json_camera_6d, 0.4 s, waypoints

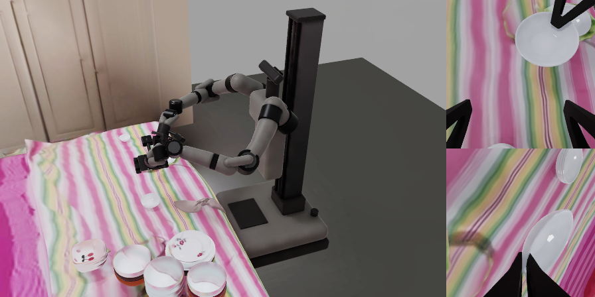R -298 22 2009, -24 96 -12, -26 -18 -95, 4. L -310 74 1886, -22 26 94, 94 -19 27, 88. Base. Camera 1258, 0 -83 -56
{"right": {"position": [-0.298, 0.022, 2.009], "rotation": [0.935, 0.200, -0.294, -0.260, -0.180, -0.949], "gripper": 0.004}, "left": {"position": [-0.310, 0.074, 1.886], "rotation": [-0.250, -0.948, 0.199, 0.944, -0.192, 0.269], "gripper": 0.088}, "base": [0.000, 0.000, 0.000]}

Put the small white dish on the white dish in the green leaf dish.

{"right": {"position": [-0.264, -0.010, 2.094], "rotation": [0.934, 0.197, -0.298, -0.269, -0.160, -0.950], "gripper": 0.000}, "left": {"position": [-0.307, 0.156, 1.831], "rotation": [-0.491, -0.866, 0.089, 0.751, -0.369, 0.548], "gripper": 0.090}, "base": [0.000, 0.000, 0.000]}
